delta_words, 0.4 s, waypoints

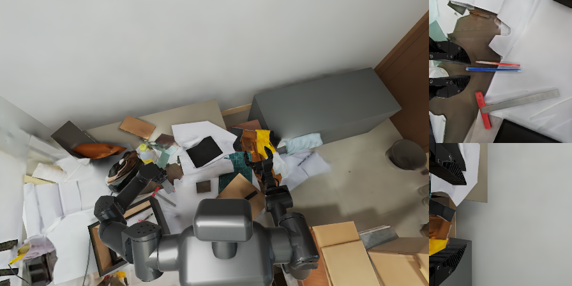R 220 1148 478, -21 24 95, 97 -3 22, 105. L -344 1350 351, -10 99 11, -75 0 -66, 21. Camera 1394, -1 91 41, 100 1 0

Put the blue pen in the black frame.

L right 5 down 2 near 4 tipnear 1 cw 1 tipright 1 close 1
